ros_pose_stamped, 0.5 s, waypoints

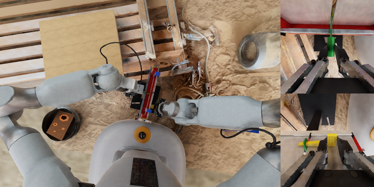R 270 -32 319, 2 33 -94, -99 12 2, 19. L 343 57 320, -4 -40 -92, -100 10 0, 16. Camera 258 37 1233, 8 1 -100, 13 -99 0
right_pose: {position: {x: 0.2703, y: -0.0324, z: 0.3190}, orientation: {x: -0.655, y: 0.737, z: 0.118, w: 0.122}}
right_gripper: {position: 0.0195}
left_pose: {position: {x: 0.3426, y: 0.0567, z: 0.3199}, orientation: {x: 0.658, y: -0.725, z: 0.137, w: 0.152}}
left_gripper: {position: 0.0158}

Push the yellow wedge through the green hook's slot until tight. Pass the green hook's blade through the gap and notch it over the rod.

right_pose: {position: {x: 0.2787, y: -0.0328, z: 0.3163}, orientation: {x: -0.656, y: 0.735, z: 0.109, w: 0.130}}
right_gripper: {position: 0.0000}
left_pose: {position: {x: 0.3425, y: 0.0567, z: 0.3198}, orientation: {x: 0.658, y: -0.725, z: 0.137, w: 0.153}}
left_gripper: {position: 0.0000}
